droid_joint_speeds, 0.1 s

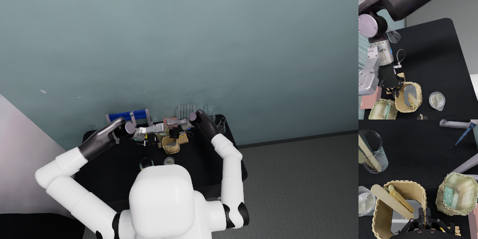R joints 77 20 -78 -43 31 7 68, 563 -7 169, 1 69 -73, 99 8 9, 3. L joints -120 50 106 -106 -59 38 -46, 423 62 345, 21 -54 -81, -97 -1 -24, 1. Camera -111 -24 1213, 62 -4 -79, -8 -100 -1

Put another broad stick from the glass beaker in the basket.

[0.00, 0.00, 0.00, 0.00, 0.00, 0.00, 0.00, 1.00, 0.39, -0.04, -0.16, 0.05, -0.29, -0.26, 0.71, 1.00]
